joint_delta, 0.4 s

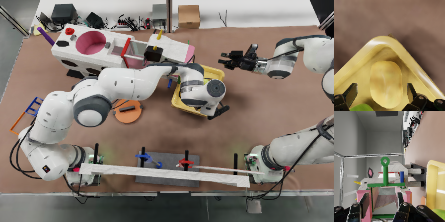R joints 0 9 -1 -141 103 96 -61, 509 -279 274, 25 97 0, -1 0 -100, 47. L joints -47 50 -35 -75 44 123 58, 296 -195 142, 25 -7 -97, -48 86 -19, 80. Camera -85 10 1040, 35 2 -94, 0 -100 -2

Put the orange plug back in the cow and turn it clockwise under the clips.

R500500500500500500500499 L546383454412452455461499
